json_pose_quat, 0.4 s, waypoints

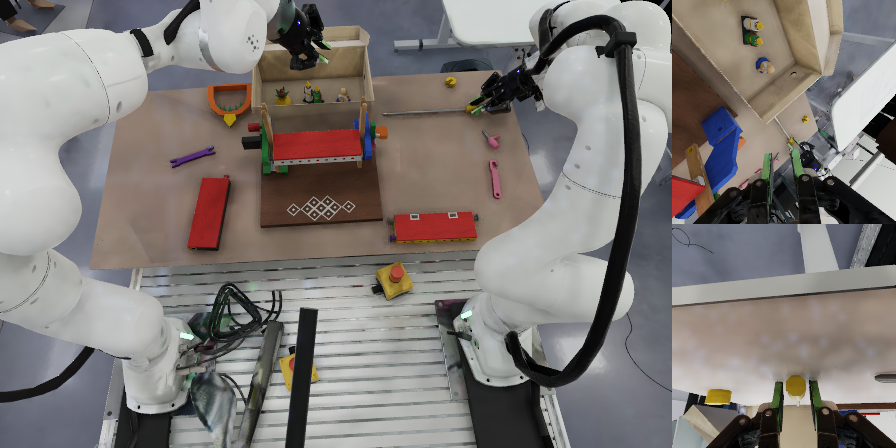R 599 -479 17, 2 68 -73, -100 2 -1, 31. L 536 -33 300, 33 -50 -80, 81 -29 52, 20. Camera -193 -21 939, 43 -2 -90, -7 -100 -1
{"right": {"position": [0.599, -0.479, 0.017], "rotation": [0.264, -0.653, 0.662, 0.254], "gripper": 0.031}, "left": {"position": [0.536, -0.033, 0.300], "rotation": [0.315, 0.804, 0.504, 0.008], "gripper": 0.020}}

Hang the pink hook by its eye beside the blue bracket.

{"right": {"position": [0.590, -0.502, 0.052], "rotation": [0.256, -0.678, 0.641, 0.251], "gripper": 0.030}, "left": {"rotation": [0.315, 0.805, 0.503, 0.007], "gripper": 0.019}}
